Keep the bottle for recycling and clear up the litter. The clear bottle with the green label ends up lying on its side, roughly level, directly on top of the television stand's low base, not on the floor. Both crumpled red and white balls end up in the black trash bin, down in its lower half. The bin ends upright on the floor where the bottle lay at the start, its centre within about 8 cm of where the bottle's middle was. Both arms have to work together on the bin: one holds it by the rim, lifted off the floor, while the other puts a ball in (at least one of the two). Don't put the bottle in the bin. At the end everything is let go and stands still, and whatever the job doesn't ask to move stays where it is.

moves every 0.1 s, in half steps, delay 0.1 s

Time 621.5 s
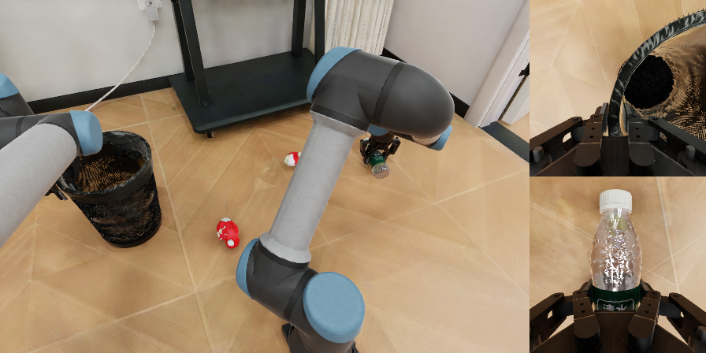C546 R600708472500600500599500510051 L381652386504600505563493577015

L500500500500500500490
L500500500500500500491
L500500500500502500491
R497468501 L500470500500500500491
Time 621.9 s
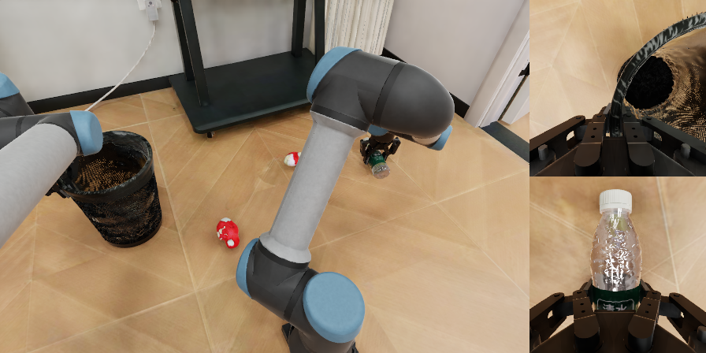C546 R600708472500600500599500510051 L381652386504600506563493577009

R494434504500496500490 L500440500
R463402524503478499490 L522406504500494500491
R433394545506462496490 L543396511500490500491
R400402564509448495490 L583426520500480500491
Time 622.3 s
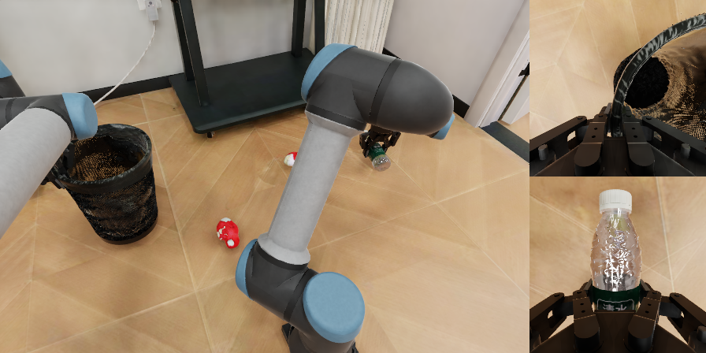C546 R596697474500600500598500518051 L383641386504600505562494578009

R390412573509442495490 L606464527502474501491
R384420577509436495490 L599492522502474501491
R384418577509436495490 L575494517503480499491
R379422577509436495490 L538496508501490498491
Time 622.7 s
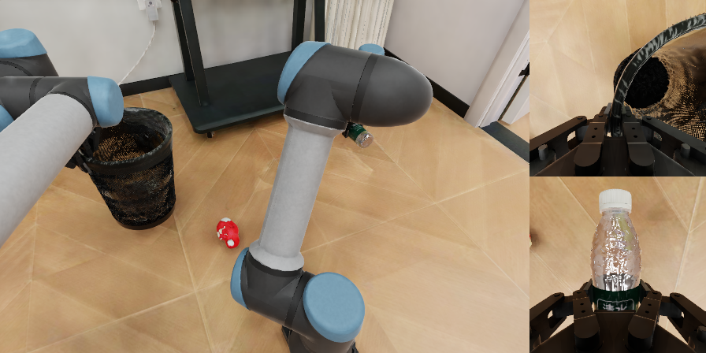C546 R575683487501600505585496553050 L400635390503600505550494586009

R377426578509436495490 L516498504
R374440579510436495490
R373452581510436497490
R369468582508436497490
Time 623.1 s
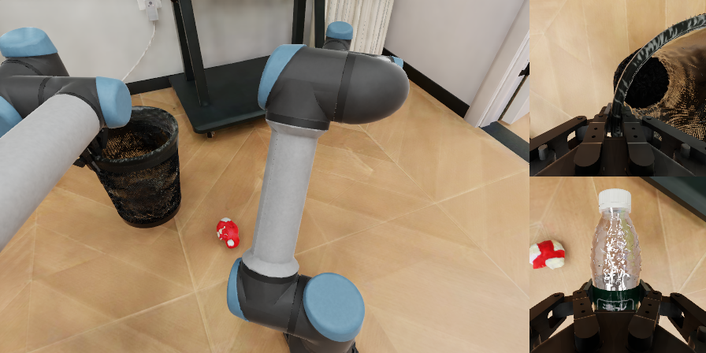C546 R552672501501599511556491582051 L404635391504600505547494588009

R368478584506436496490
R366490583509436495490
R366496583508436497490
R367502581508436497490
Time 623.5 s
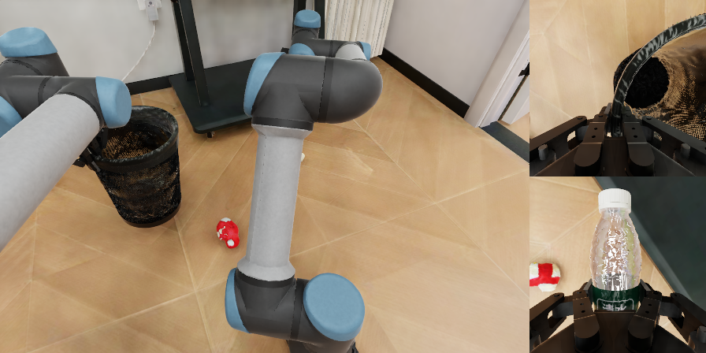C546 R528669516498599515519485597051 L404635391504600506547493588009

R366502583508436497490
R367504581508438497490
R367506581508438497490
R399536561506452496490
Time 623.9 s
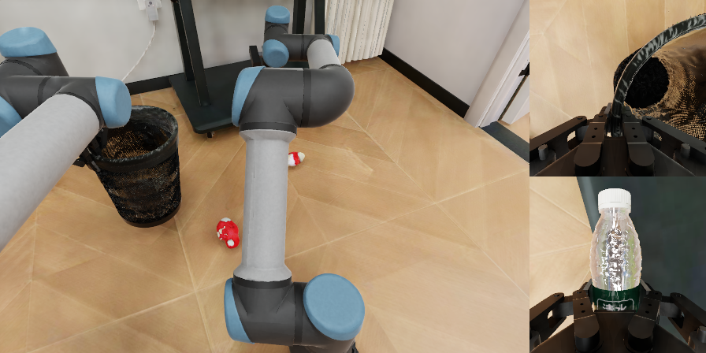C546 R503670531494598518478481596051 L404634391504600506547493588009

R429564545503466497490
R469568520503484499490
R487552512502494501490
R499534502
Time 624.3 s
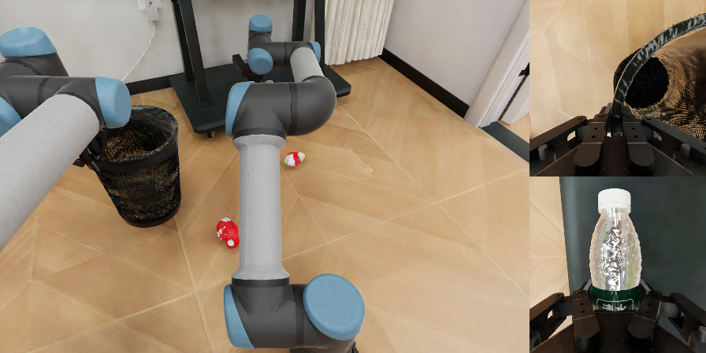C546 R491680538491598519459479589051 L404634391504600506547493588009

R499528502
R500516500500500500524
R500508500500500500524
R502502501500500500524
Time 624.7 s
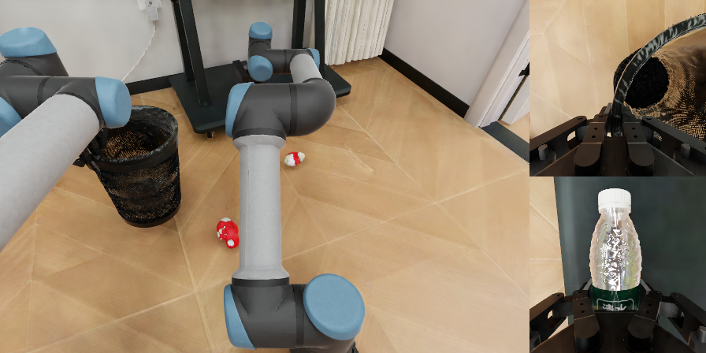C546 R491685538491598519460479589054 L404634391504600506547493588009

R502500501500500500518
R500500500500500500505
hold
hold
